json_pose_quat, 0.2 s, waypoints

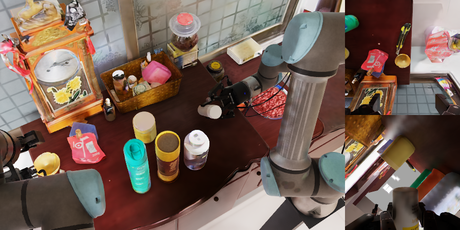R 409 -173 134, -4 100 0, -73 -3 -68, 42. L 381 402 427, 47 0 -88, 1 100 0, 87. Camera -98 252 1118, 47 -27 -84, -49 -87 0
{"right": {"position": [0.409, -0.173, 0.134], "rotation": [0.641, -0.656, 0.268, 0.295], "gripper": 0.042}, "left": {"position": [0.381, 0.402, 0.427], "rotation": [0.242, 0.005, 0.970, 0.000], "gripper": 0.087}}

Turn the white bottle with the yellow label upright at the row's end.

{"right": {"position": [0.403, -0.189, 0.125], "rotation": [0.642, -0.640, 0.300, 0.298], "gripper": 0.002}}
